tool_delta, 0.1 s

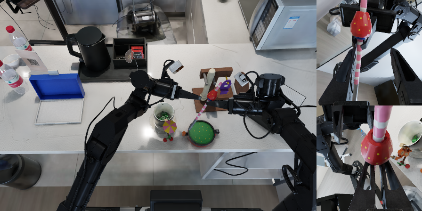R 168 635 356, -92 30 25, 38 77 52, 8. L 123 619 370, 94 -8 -32, -24 -84 -49, 41. Camera 918, 0 88 48, 100 0 0

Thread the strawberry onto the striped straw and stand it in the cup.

R510514511494501489492 L513493467509509500501
